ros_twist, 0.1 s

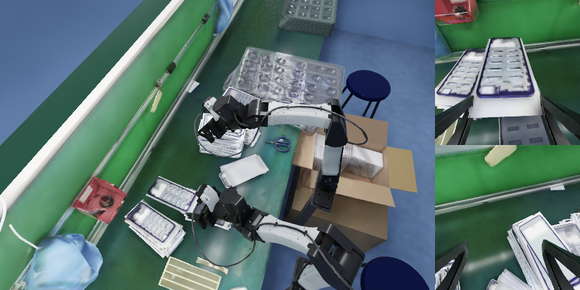R 503 -151 254, 74 -16 -65, -22 -98 -1, 97. L 434 127 169, 92 -3 -40, -5 -100 -5, 84. Camera 221 440 1075, 22 -52 -83, -92 -39 0

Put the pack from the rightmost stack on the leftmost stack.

right_twist: {linear: {x: -0.004, y: 0.002, z: 0.001}, angular: {x: 0.00, y: 0.00, z: 0.00}}
right_gripper: {position: 0.098}
left_twist: {linear: {x: 0.042, y: 0.093, z: -0.003}, angular: {x: 0.01, y: 0.01, z: 0.11}}
left_gripper: {position: 0.078}
